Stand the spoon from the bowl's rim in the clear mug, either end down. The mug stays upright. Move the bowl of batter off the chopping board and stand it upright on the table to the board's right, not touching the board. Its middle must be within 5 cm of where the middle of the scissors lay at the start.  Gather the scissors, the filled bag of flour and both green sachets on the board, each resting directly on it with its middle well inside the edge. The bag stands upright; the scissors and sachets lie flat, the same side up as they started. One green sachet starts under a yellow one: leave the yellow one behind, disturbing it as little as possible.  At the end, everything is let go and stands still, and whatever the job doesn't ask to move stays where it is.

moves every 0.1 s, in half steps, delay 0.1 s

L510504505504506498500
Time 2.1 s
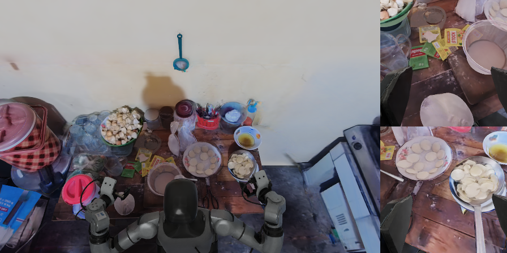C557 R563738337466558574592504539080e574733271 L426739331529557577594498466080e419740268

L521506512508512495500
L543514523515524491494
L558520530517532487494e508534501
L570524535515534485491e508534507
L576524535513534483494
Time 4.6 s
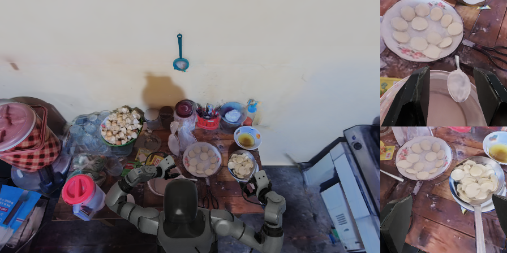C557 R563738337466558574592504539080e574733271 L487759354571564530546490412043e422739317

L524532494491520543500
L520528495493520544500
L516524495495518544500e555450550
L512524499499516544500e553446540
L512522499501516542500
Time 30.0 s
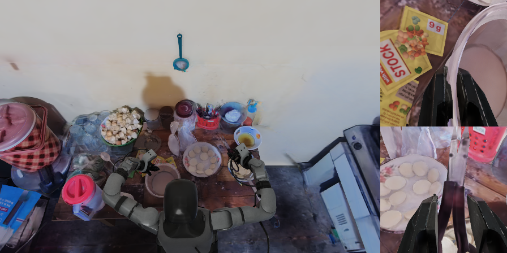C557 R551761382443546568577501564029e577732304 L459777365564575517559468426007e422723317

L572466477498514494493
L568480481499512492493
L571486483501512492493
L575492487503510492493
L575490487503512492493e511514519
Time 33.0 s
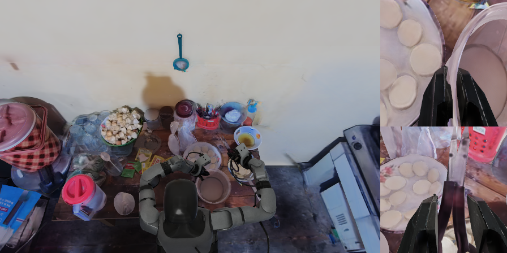C557 R551761382443546568577501564029e577732304 L525781359566575508547468418007e456741338

L508504499
L506500500
L506504500
L504510500
L504512500
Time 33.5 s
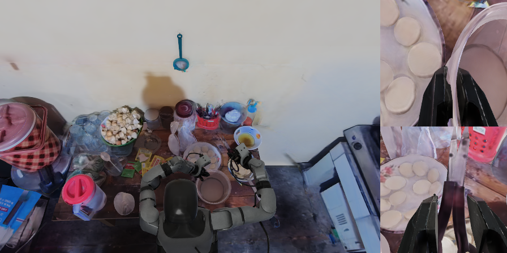C557 R551761382443546568577501564029e577732304 L526783359567574507546466418007e457744338

L504508496
L504504494
L504502494
L504502494
L506500494
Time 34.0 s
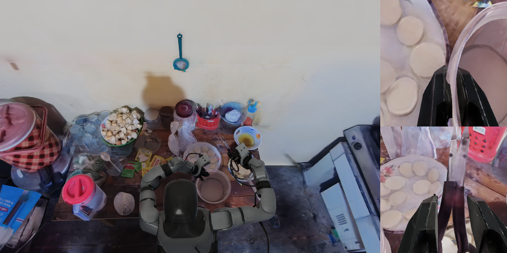C557 R551761382443546568577501564029e577732304 L526784359567574508546466418008e457744337

L504500494
L502500494
L502500494
hold
hold
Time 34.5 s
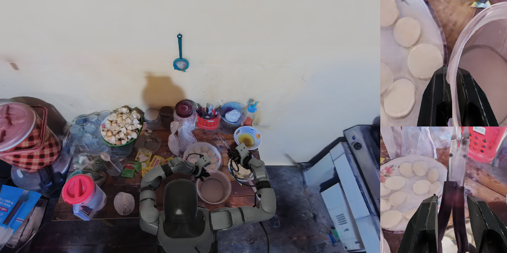C557 R551761382443546568577501564029e577732304 L526784359568573507545467417008e457745337

hold
L500492498
L502484498
L506488500
L512490501
L514492505
L512496507
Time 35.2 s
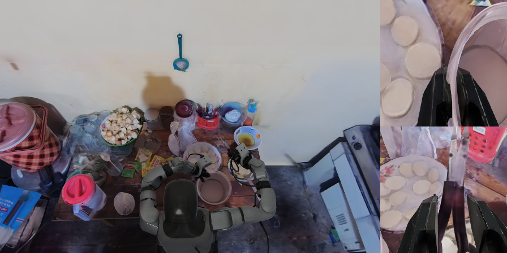C557 R551761382443546568577501564029e577732304 L527784358566574507545467417008e458744337

L507502509
L505500508
L503498508
L499498508
L499498508
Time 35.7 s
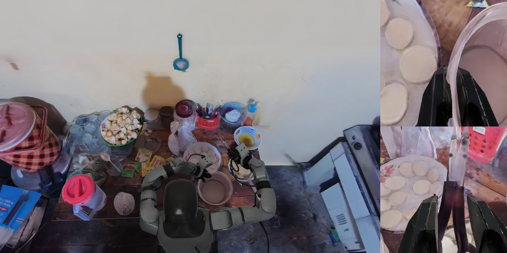C557 R551761382443546568577501564029e577732304 L528784358567574505544466417008e459745337

L501498508
L501496508
L499498508
L499496508
L502496506
L502496506
L502498504
L500498504
hold
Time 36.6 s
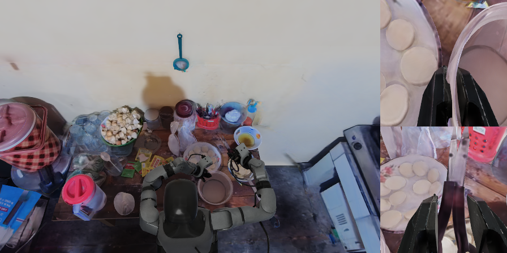C557 R551761382443546568577501564029e577732304 L529784358567574506545466417008e459745337

hold
hold
L500498500500500500526
L500498500500500500526
L500498496498502500519
L500500494
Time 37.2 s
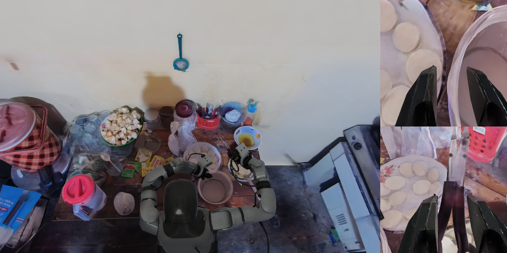C557 R551761382443546568577501564029e577732304 L528784359567574509546468417031e459745337

L500500494
L500500496
hold
hold
hold
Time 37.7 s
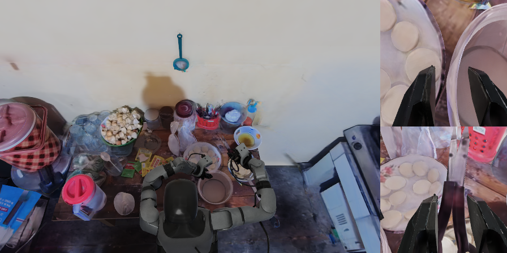C557 R551761382443546568577501564029e577732304 L528784359567574508545468417033e458744338

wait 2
L492490497
L482480497
L464460494
L453446491
L449442488503500492500
L451444487503500486500e443510482
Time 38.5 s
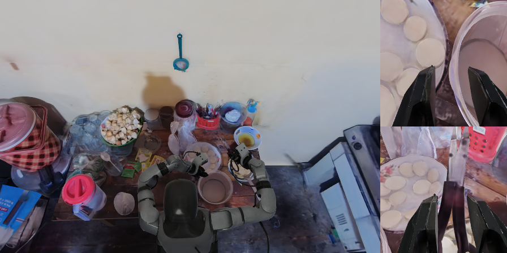C557 R551761382443546568577501564029e577732304 L521778359566574509547468418033e452742337

L455450489506496472500e432534467
L452454493511492463500
L452454501517484459500
L460452499519482457500
L460452497519480459500
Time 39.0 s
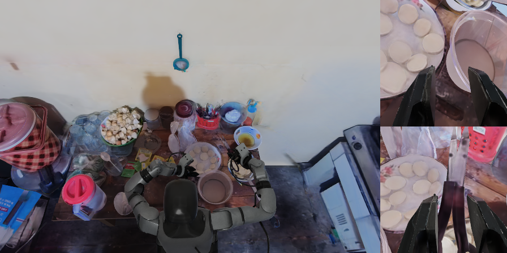C557 R551761382443546568577501564029e577732304 L509770357580558516545461420033e436748328

L458454501521478459500
R486500497500498500490 L456456499523476461500e456534419
R472500494498494500490 L454456499523474463500e464534415
R445502486496488498490 L456458499522474469500
R425504483494484496490 L460462501522476475500
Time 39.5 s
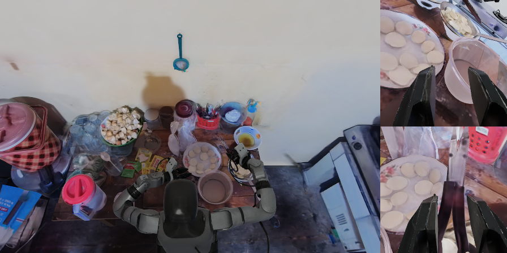C557 R548761382442547567576500565029e577732305 L499763355588530537547455424033e425756310

R423504481494484496490 L466470498519480479500
R421504480494484498490 L466476496517480483500
R417508478492482497490 L466480494517480485500
R411510478492480497490 L466482492515478485500
R437510482492486497490 L476486492513486491500
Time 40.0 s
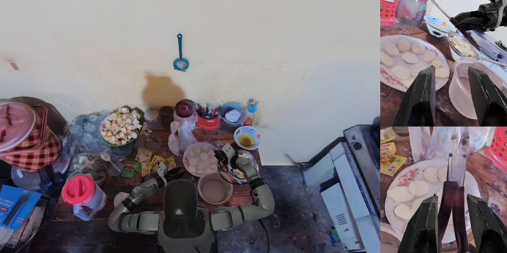C557 R532761379436550558567498574029e576732308 L490758355583512554553455428033e422758296

R439512480492488497490 L477486490513486491500
R431510479492486495490 L471488486513482491500
R413508476492480495490 L465490484513478489500
R439512480492486495490e482522531 L477488486513486493500
R439514478490486495490e478524533 L475488486514484495540
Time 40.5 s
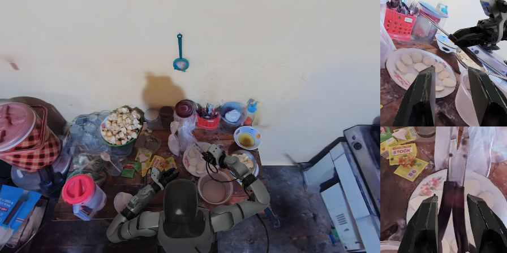C557 R516761376432554549558499582029e572735315 L484756353575500566560456433033e422759285

R433510479494486496490 L469490482514482495540
R421504482496482494490 L461490477514478495532
R443510482494486494490 L473490482512486497513
R443512480494486494490 L473488478512484499500
R435512479492486493490 L466492474512482501500
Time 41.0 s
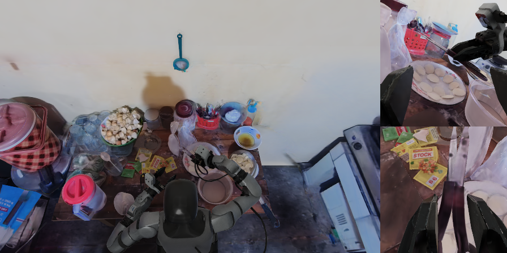C557 R503762373428556540549501587029e567738322 L477754351565491576567460438078e424760276

R416508474492480495490 L458490469514478503500
R441510482492488493490 L472490476512486503500
R445514482492488493490 L470490474510486507500
R435516477492484493490 L460494467507484511500
R420514472492478493490 L449494460507480515500
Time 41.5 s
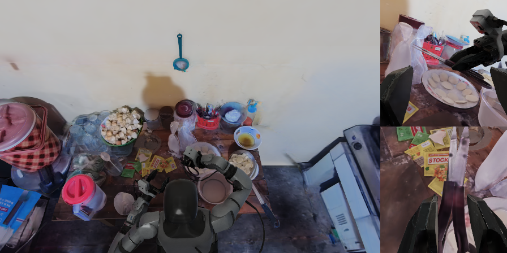C557 R488763369427561531540502592029e558739331 L467752347552485584577466446078e427756265

R445514482494484494490 L466492470507486513500
R465536478497482490490 L464492467505488516500
R476558470501476488490 L455498459501486520500
R473560462501472490490e480526501 L449500456498484522500
R492564465503474492490 L453498459496484522500e517436461
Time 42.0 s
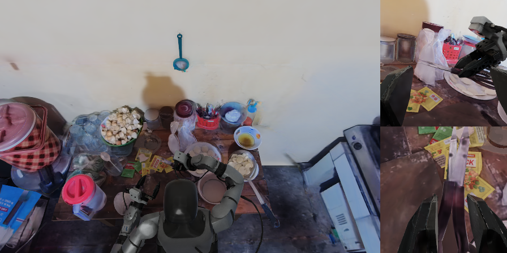C557 R478770363426566517525504597029e550740335 L455751340541487590587478457078e431747255

R512568469505476492490 L453504461492484522500e516434467
R524570468507476490490 L451508458490484523500
R510544471504480494490 L468504470495490516500
R504536476504482496490 L462510465489488515500
R502540478502484498490 L453518457483482517500
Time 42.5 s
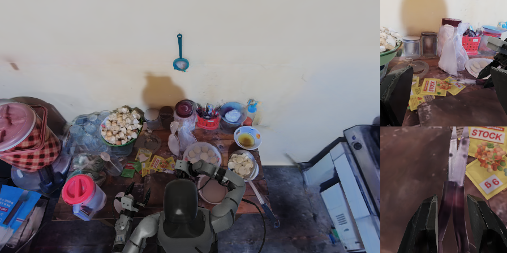C557 R481783358429570507512502599029e552745332 L445751333532495595594491468078e435736248

R505540480502486496490 L451520456481482517500
R499536488502492498490 L451522456481482515500
R493532491502494500490 L445528452477480512500
R488530493 L447528452475478508500
R491526491 L455528457478480504500
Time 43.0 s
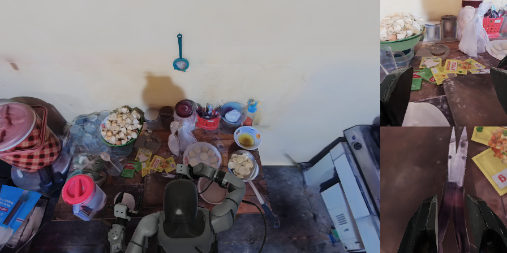C557 R482791356429570505507501600029e553748331 L433755324518509598598500482078e441729244

R493524489 L461528461482482501500
R493520491498496498474 L466528466482484499500
R491518489498496498478 L472526468484486497500
R495522490498498496478 L478524470484488497500
R497522488498498496478 L482520475486490497500
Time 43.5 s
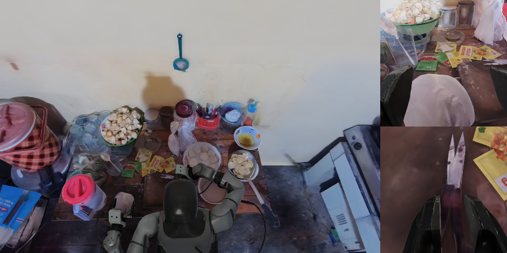C557 R481792356428569504506500600023e552749331 L426758319508517598600500492078e444726243

R499522488 L486520477486492497500
R501522488498500494490 L488518477488492497500
R503522486496500494490 L488518477488492497500
R503522486496500494490 L490518477488492495500
R503522486496500494490 L489520479486494495500
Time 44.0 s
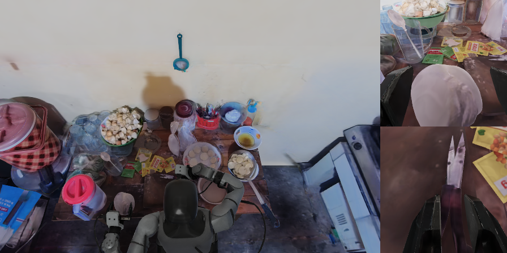C557 R480792357427568504505500600023e551750331 L423760316503520598600500497078e444726243

R503522486496500494490 L491518479488494497500
R503522486496500494490 L495514482488496497500
R503522486497500492490 L499512484490496497500
R503522486497500492490 L499510486490496497500
R503522486496500494490 L499510486492498497500
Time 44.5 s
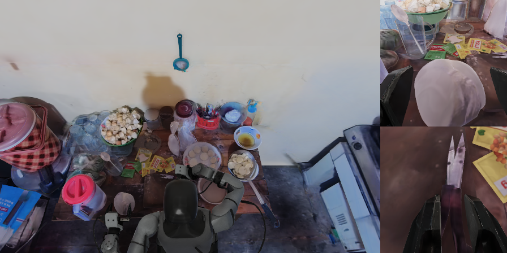C557 R480792357427568504505499600023e551750331 L422761315501522598600499499078e445725243

R503522486496498494490 L501510486492498497500
R503522486496498494490 L499506490494498500500
R503522486496500494490 L500504494
R503522486497500492490
R503522486497500492490
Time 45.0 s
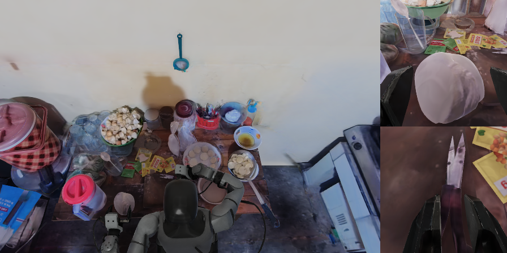C557 R480792357427568504505499600023e551750331 L422763314501525597600498500078e445724243

R503522486496500494490
R503522486496498494490
R503522486496498494490
R503522486497500492490
R503514492497500492516
R500506498497500492516
R502508498496500494512
R492498495
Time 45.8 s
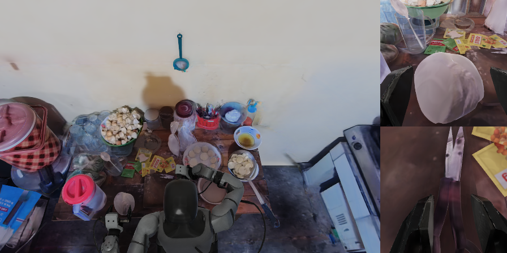C557 R481794357430571505507500600037e551750331 L422763314501525597600498500078e445724243

R492502493
R490506493
R491508491
R493510491
R495510492
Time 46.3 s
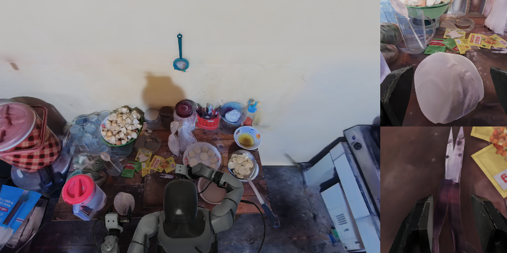C557 R481794357429570504507501600037e550750331 L422763314501525597600498500078e445724243

R495508492
R497506492500496498463
R497506492500496498463
R496508494500498498472
R498508494500498498472
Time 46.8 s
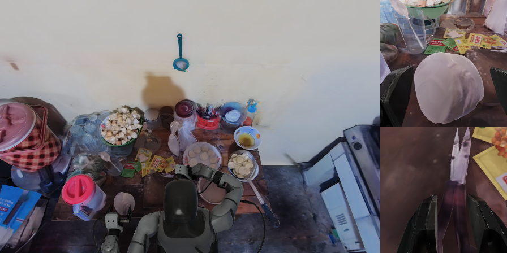C557 R480794357428570504506501600029e550750331 L422763314501525597600498500078e445724243

R498506494500498498472
R498508494
R500508494
R500506494
R500506494
R500506494
R498506494
R500506494
R500506494
R500506494
R500506494
R500506494
R500506494
R500506494
R503498492
R503488490498502498490
R507488482
R508492478
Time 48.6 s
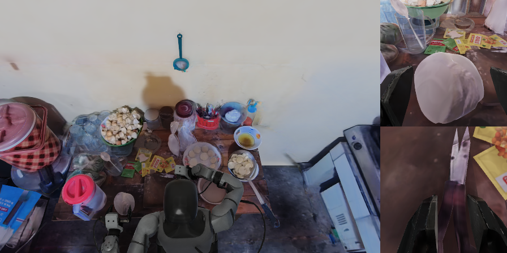C557 R481794357430571505506499600029e551750331 L422763314501525597600498500078e445724243

R502492476
R500492476498500504490
R500492478
R497498484
R495504488
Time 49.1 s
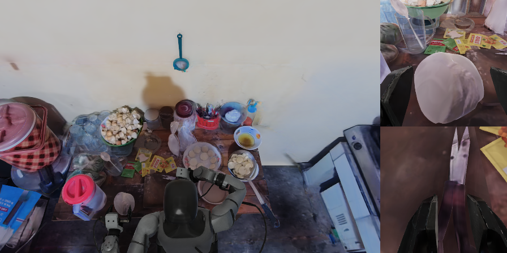C557 R483794354431572506508499600029e553750329 L422763314501525597600498500078e445724243

R495508490
R497506492
R497506490
R499506490
R499506490
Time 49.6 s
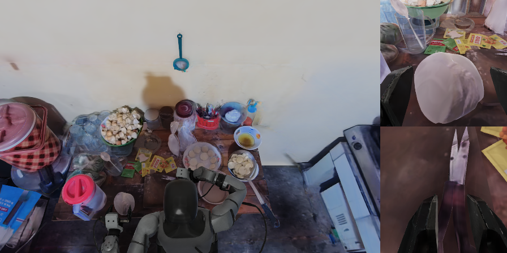C557 R482794353429570506508499600029e554750329 L422763314501525597600498500078e445724243

R499506490
R499506490
R499506490
R499506490
R499506492
R499506490
R499506490
R499506492
R499506492
R497502490
R495496488
R493496483
R491498479
R491500481
R493504483494498502490
R495506486494498502490
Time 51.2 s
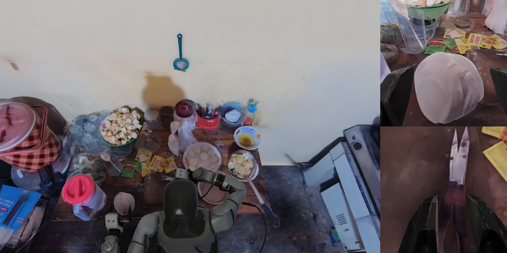C557 R482794353430571508508497600028e553750329 L422763314501525597600498500078e445724243

R495506486494498502490
R497506488494498502514
R497506488494498500509
R497504488496498500507
R496494496
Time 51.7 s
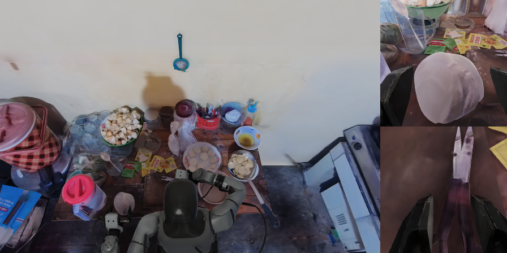C557 R482795351430572506508500600037e553751328 L422763314501525597600498500078e445724243

R496494496
R496494496
R498496498
hold
hold
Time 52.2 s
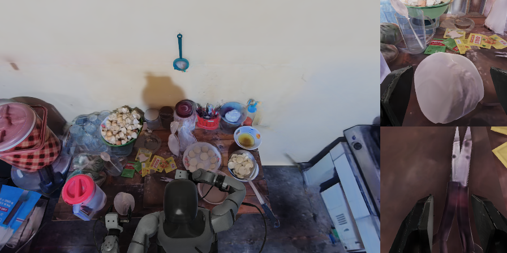C557 R481795351430571505507500600037e553751329 L422763314501525597600498500078e445724243

hold
R504486500 L499504510498500500500
R508474501 L499506520496500500500
R516450505500504500500 L501514536492500499500
R521432510500508500500 L503518548490500499500
R518444507500508500500 L503514540492500499500
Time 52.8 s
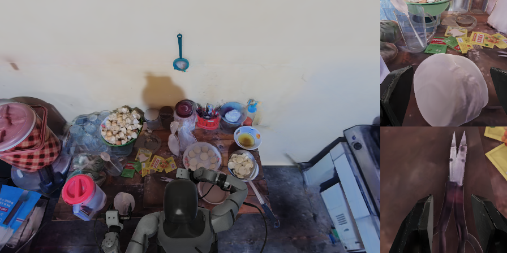C557 R484789351430571506509500600037e555748329 L422764317500529596600497501078e442724244

R517446517498514498500 L500514528
R522442532500524496500 L499516520498500502500
R527436540500530494500 L501518520
R546448531500528500500 L501520514
R562458526500526504500 L499520512
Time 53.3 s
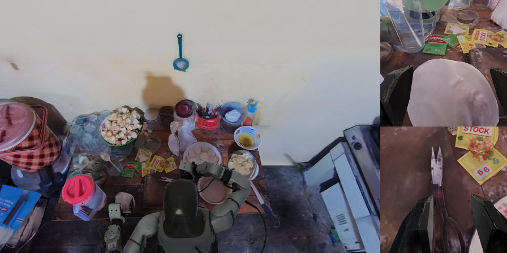C557 R488776357433572516523500597037e558742329 L422768323500532595600498501078e437727246

R566464525504526506500e543494465 L499518510
R565470517503522508500e543498457 L500514506498500500472
R571476513505520510500 L498508502498500500471
R579478514507520511500 L498508500496500500475
R549478513507512511500 L498508500496500500475
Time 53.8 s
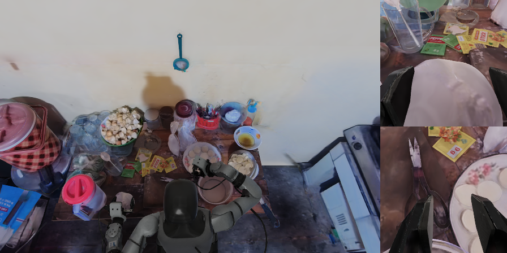C557 R505771360434570529541501591037e568739320 L422769325501531595600498500076e436729247

R549478515509512509500 L498508500496500500475
R563480516507514509500 L498508498
R573482517508518507500 L498508498
R555478520509514509500 L498508498
R545482519510512507500 L498506498
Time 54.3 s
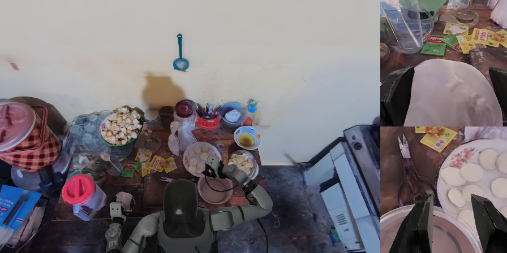C557 R518768360433565536550503587037e575735308 L422769325501531595600498500076e436729247

R529486516508508503500 L500504500
R519492513506506498500 L500504500
R511496511504504498500 L502504500498506500490
R511500509 L502504498498514500490
R513502509 L504504498500528500490
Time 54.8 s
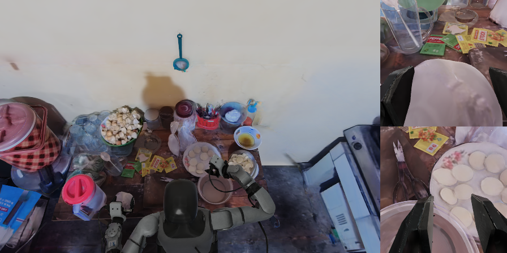C557 R521766361432561540552502585037e577734305 L422769325503531595600498498076e435729247

R513502509 L506502496500538498490
R510502507 L506502496500542498490
R506500504 L506502494498544500490
R504500502 L508500495500544498490
L511500493500546498490e476522522
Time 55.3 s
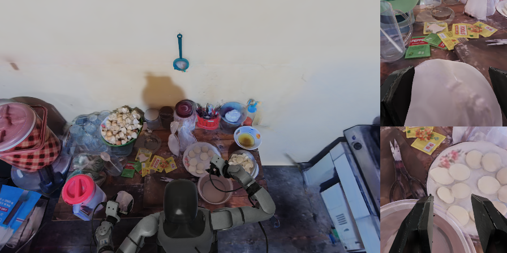C557 R522766362433562541553501585037e577734305 L423770325529532590595499470075e430731252

L511500491500546498490
L511500491498546498490
L507500490498538500490
L507500490498530498490
L507500490498518498490
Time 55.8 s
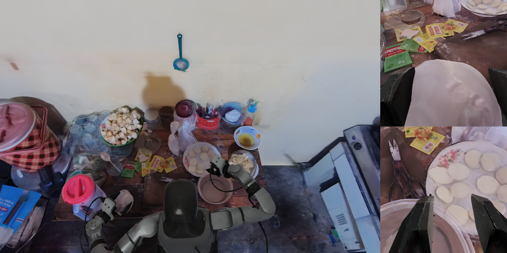C557 R522766362433562542553501585037e577734305 L423770325555532577582500442075e424735258

L507500492498508498490
L506500494498504498514
L506500494498504498505
L506500494
L506500494
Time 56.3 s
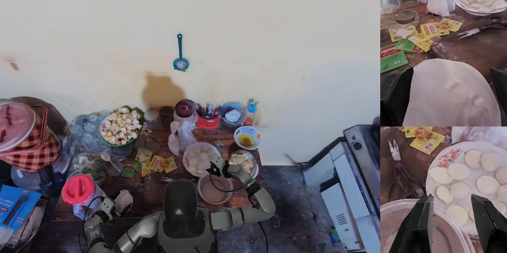C557 R522766362433562542553501585037e577734305 L423770324558532575579498439078e423735259

L506500496
L504500496
L497496492502496500500
L491492485502490500500
L480486471504476500500
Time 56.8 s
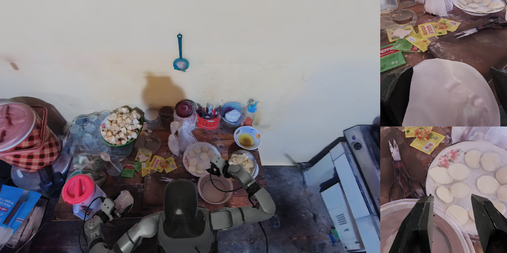C557 R522766362433562542553501585037e577734305 L424770323558532575579498439079e424735258

L471482462506464500500
L473484456508458501500
L479486456512458503500
L483490455512460503500
L487494451510460505500
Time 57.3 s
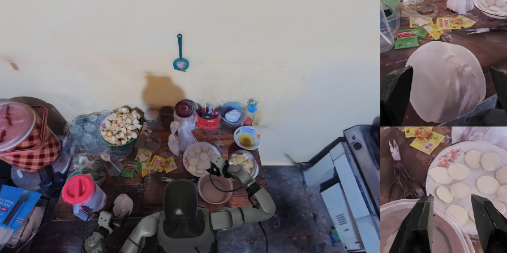C557 R522766362433562542553501585037e577734305 L420770311537531588593495463079e434733248

L493506453510460505500e569514465
L499516458510462505500e572524471
L510538471508464505500
L517548481506470504500
L519546489506476504500
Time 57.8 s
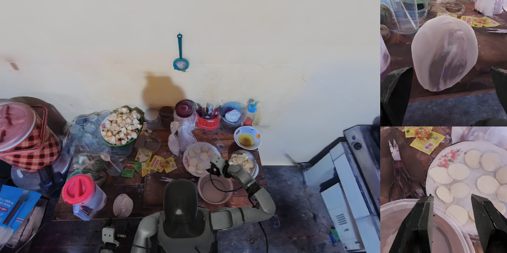C557 R522766362433562542553501585037e577734305 L421775301509527596600495492079e449737242

L508540495504480504500
L500534500504484506500
L494530502502486506500
L492522501502488504500
L492516499504488504500
